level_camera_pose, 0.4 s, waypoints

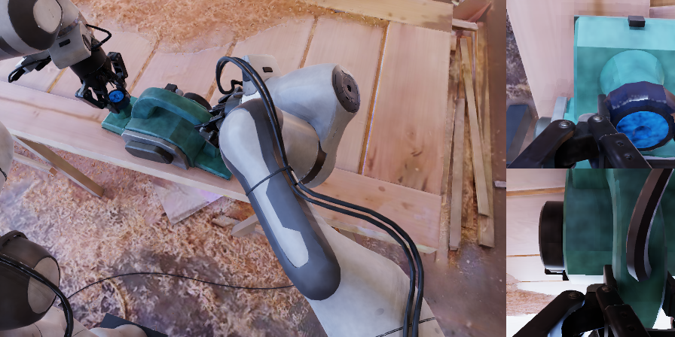R -102 600 413, -67 68 30, -40 1 -91, 34. L -313 652 506, 22 97 -12, 38 3 93, 45. Camera 1557, 0 89 45, 100 0 0
R475650353433568530460501409034 L422663377522597488538503593045

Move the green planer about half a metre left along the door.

R460637358430564531460500409000 L408654381524596489540500592005
